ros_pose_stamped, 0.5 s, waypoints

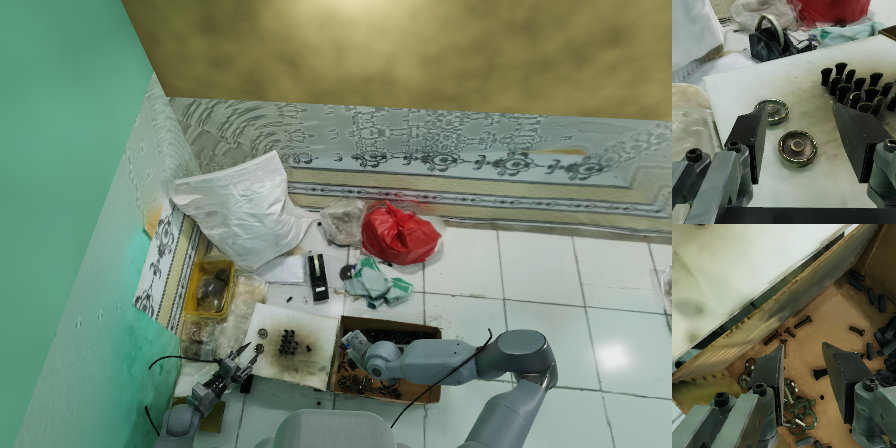R 364 -26 153, 23 28 -93, 74 -67 -1, 27. L 364 286 176, 79 -52 -32, -54 -84 0, 43. Camera 53 -2 1568, 49 3 -87, 5 -100 0
right_pose: {position: {x: 0.3639, y: -0.0256, z: 0.1532}, orientation: {x: -0.898, y: -0.399, z: -0.166, w: 0.080}}
right_gripper: {position: 0.0270}
left_pose: {position: {x: 0.3643, y: 0.2858, z: 0.1765}, orientation: {x: 0.779, y: -0.230, z: 0.559, w: 0.166}}
left_gripper: {position: 0.0435}

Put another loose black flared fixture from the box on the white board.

right_pose: {position: {x: 0.3506, y: -0.0903, z: 0.0926}, orientation: {x: -0.845, y: -0.483, z: -0.199, w: 0.116}}
right_gripper: {position: 0.0308}
left_pose: {position: {x: 0.3643, y: 0.2857, z: 0.1765}, orientation: {x: 0.780, y: -0.230, z: 0.559, w: 0.165}}
left_gripper: {position: 0.0451}
